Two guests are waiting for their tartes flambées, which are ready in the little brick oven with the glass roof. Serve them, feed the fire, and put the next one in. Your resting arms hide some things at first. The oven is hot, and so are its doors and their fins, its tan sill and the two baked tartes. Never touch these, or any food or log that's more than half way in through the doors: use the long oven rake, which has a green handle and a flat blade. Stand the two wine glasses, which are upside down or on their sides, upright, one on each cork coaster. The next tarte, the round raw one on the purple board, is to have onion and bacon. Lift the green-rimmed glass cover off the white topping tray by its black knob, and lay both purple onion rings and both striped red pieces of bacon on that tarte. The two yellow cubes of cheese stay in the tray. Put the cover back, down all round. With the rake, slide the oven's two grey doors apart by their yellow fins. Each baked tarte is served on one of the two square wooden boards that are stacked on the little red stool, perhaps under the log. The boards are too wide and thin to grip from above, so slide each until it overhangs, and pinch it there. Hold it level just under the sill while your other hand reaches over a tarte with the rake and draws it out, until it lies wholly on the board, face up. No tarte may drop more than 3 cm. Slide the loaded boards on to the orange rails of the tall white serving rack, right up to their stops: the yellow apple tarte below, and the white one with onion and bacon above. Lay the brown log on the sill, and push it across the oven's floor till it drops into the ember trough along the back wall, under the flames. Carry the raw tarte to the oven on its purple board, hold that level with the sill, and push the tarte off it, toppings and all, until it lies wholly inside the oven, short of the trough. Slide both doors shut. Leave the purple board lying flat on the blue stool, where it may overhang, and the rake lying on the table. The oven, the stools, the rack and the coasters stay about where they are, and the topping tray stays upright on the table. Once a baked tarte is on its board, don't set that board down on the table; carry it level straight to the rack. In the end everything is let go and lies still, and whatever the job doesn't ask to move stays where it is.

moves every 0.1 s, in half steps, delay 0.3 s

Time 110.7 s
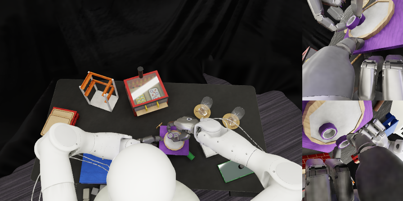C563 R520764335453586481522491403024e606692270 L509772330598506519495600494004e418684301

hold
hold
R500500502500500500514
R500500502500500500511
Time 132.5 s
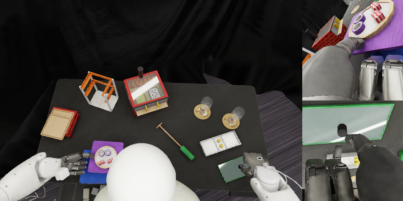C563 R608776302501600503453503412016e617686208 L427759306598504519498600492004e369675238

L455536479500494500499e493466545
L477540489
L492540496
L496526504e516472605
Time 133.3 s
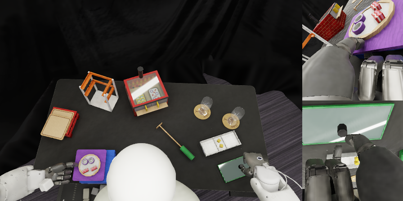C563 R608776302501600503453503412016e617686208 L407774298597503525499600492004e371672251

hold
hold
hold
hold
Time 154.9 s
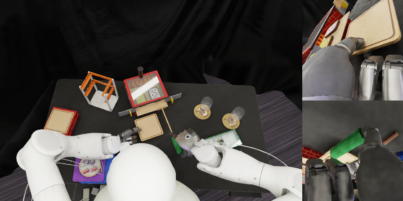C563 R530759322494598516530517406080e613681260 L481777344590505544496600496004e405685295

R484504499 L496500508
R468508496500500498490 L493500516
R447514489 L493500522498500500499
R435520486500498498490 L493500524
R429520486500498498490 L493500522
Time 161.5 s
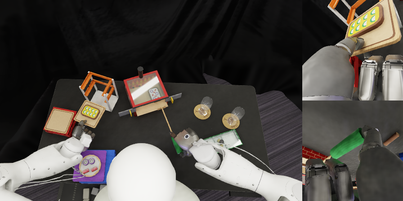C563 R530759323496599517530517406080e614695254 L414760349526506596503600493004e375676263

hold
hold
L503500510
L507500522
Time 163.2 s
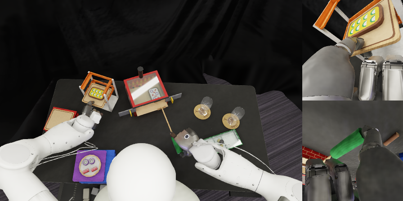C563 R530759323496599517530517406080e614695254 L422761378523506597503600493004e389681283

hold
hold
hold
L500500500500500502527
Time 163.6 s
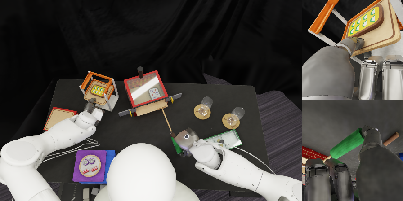C563 R530759323496599517530517406080e614695254 L423762380524506597503600493004e391681285

L500500500500500502527
L500500500500502500516
hold
hold
hold
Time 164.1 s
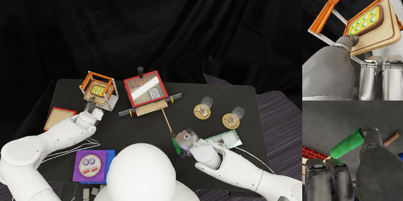C563 R530759323496599517530517406080e614695254 L423762380524506597503600493024e391681285

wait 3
L495500484
L488500469
L477500451498500502500
L474500437498502504500
L474500460493520518500
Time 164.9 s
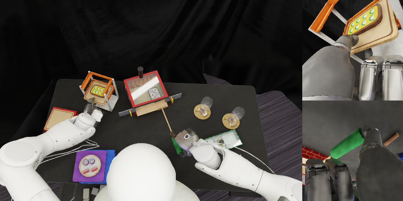C563 R530759323496599517530517406080e614695254 L423762378525506597503600493025e389681283

L475500485486538531500
L474498496480546539500
L472498496479550543500
L470496498479554543500
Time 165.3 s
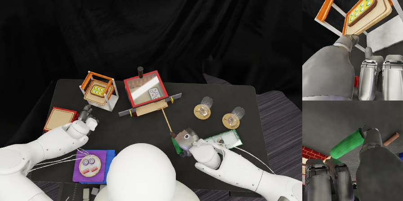C563 R530759323496599517530517406080e614695254 L417762368535513593492599489025e384677278

L468496498479554543500
L468494500479554543500
L468496498477554545500
L468494498479552545500e540468532
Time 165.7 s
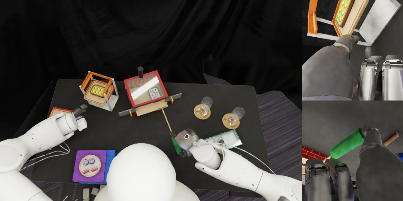C563 R530759323496599517530517406080e614695254 L410762367558542569455588484025e386668279

L466492498479554543500
L468494496477554543500
L468494498475552546500
L468492498477548543500e573482544
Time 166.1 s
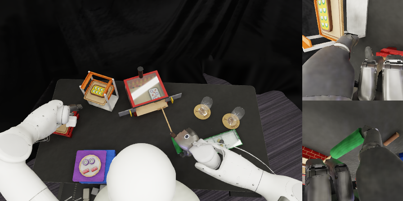C563 R530759323496599517530517406080e614695254 L400760367559575529421562499025e395659287

L472494498476548541500e577486542
L484494501484534529500
L490498499489520517500
L494500498494510508500
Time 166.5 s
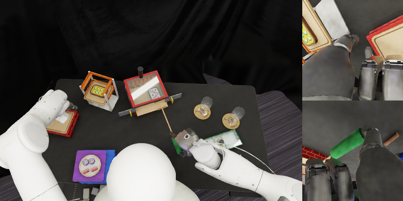C563 R530759323496599517530517406080e614695254 L394758367538592499410538520025e406656293

Le516498507
Le514498505
hold
hold
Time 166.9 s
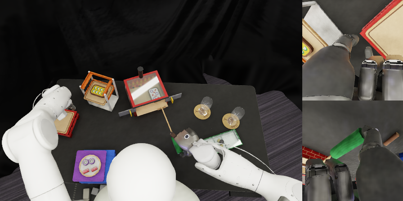C563 R530759323496599517530517406080e614695254 L391758367526596488409529530025e412656296

hold
hold
hold
hold
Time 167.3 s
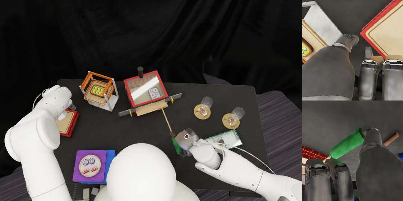C563 R530759323496599517530517406080e614695254 L392758367526596488409529530025e413656297

hold
L502500500500500500540
L500500500500500500540
L500498502500500500540
L500498502500500500532e510498503
L498514498500500500518e517508509
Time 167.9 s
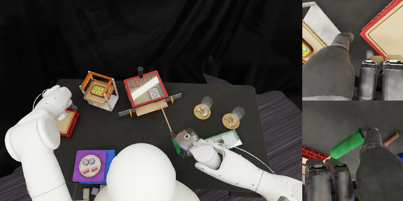C563 R530759323496599517530517406080e614695254 L392758367526596488409529530054e414656297

L500528498500500500506
L500536498
L500538500
L500528500
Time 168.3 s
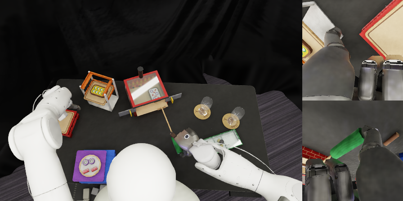C563 R530759323496599517530517406080e614695254 L392759367526596488409529530092e415657298

L500518500e521514511
L498508494e522500507
L497502486
L495498482
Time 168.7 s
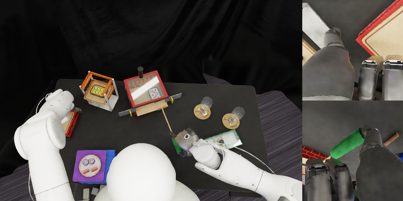C563 R530759323496599517530517406080e614695254 L391766367527596488409529530092e416661299

L495498478
L493498478
L493498478
L493498478e510484499
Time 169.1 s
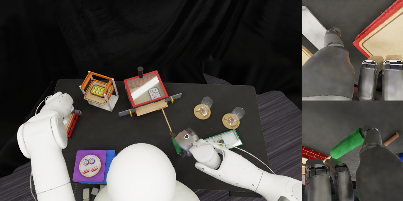C563 R530759323496599517530517406080e614695254 L391767363527596488409529530092e418660299

L493498478e512484499
L495496480
L495496482
L496486494
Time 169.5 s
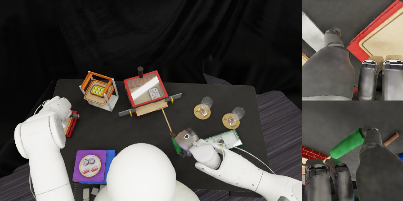C563 R530759323496599517530517406080e614695254 L390767358527596488409529530092e418657299

L498474504
L500470508
L500470508
L498482504
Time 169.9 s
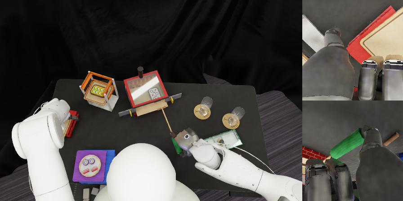C563 R530759323496599517530517406080e614695254 L389765356527596488409529530092e418654298

L498496500
hold
hold
hold
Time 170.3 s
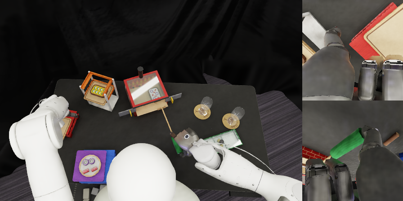C563 R530759323496599517530517406080e614695254 L390760357527596488409529530092e418651297

hold
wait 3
L492496498504492494460
L484492497505486488460
L467486492511470475465
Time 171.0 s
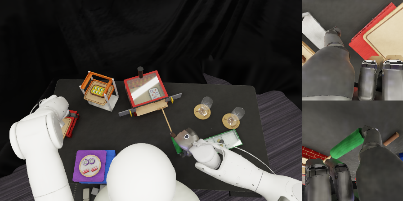C563 R530759323496599517530517406080e614695254 L389760357526596488409529530092e417650296

L453480487518456463481
L438480474526450458493
L434482464532448458500
L421490449532446458500
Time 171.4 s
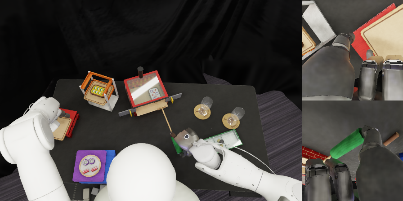C563 R530759323496599517530517406080e614695254 L383758355545589504411544513031e407649290

L412500437530446458500
L412520431524442459500
L416534433520440459500
L445546443522442459500
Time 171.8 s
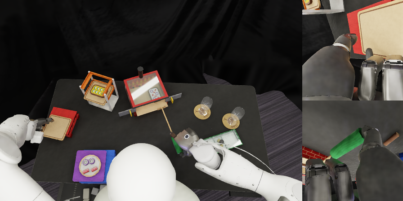C563 R530759323496599517530517406080e614695254 L366756344560567544428569494031e388651275

L471554454521442457500
L506550464524442459500
L534544472526442460500
L551532479526446464500
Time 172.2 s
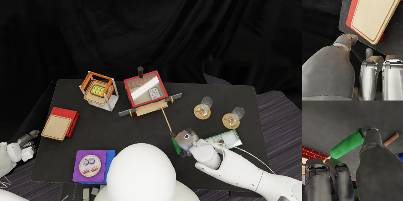C563 R530759323496599517530517406080e614695254 L355764333552542574456588482031e376660260

L557526481524452469500
L545516487515468479500
L527512488507482488500
L514502499506492494500
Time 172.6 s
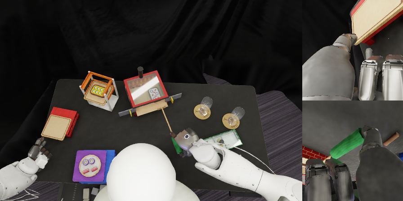C563 R530759323496599517530517406080e614695254 L364772328523513596490599489031e370671250

L504502498
hold
hold
hold
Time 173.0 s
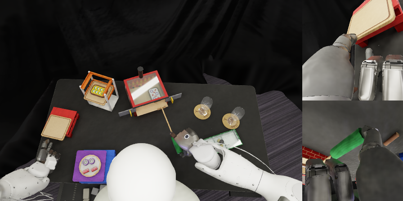C563 R530759323496599517530517406080e614695254 L370774327512505599499600495031e371673253

hold
L503500512
L504500526
L506500536
L510500541
L510500531
L507502520
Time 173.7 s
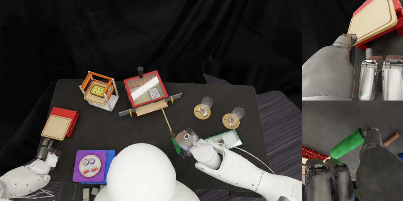C563 R530759323496599517530517406080e614695254 L370774331512505599499600495031e372674256

L503502510
hold
hold
hold
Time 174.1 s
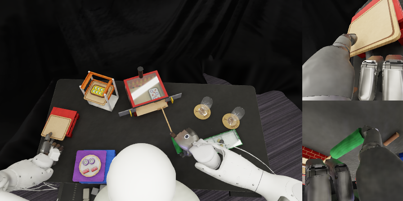C563 R530759323496599517530517406080e614695254 L372774336512505599499600495031e374674261

L500500500500500500468
L500500500500500500468
hold
hold
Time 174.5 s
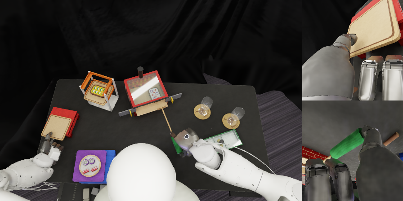C563 R530759323496599517530517406080e614695254 L372774336512505599499600495019e374674261

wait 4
L498490496
L498478494
L498474494
L498474494
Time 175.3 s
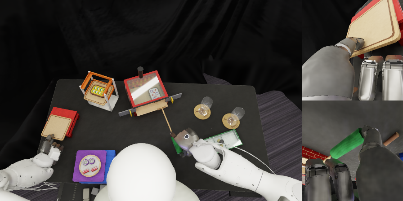C563 R530759323496599517530517406080e614695254 L372774336512505599499600495004e374674260

L498484496
L500494500
hold
hold
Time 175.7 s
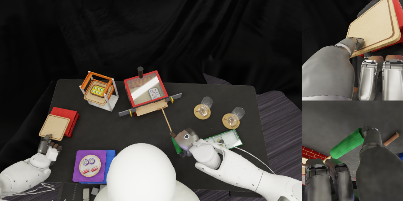C563 R530759323496599517530517406080e614695254 L371769335512505599499600495004e371672254

hold
L516492501500504500499
L532484500500506500499
L564470502500514500499
L594456502500522500499
L611450507502528498499
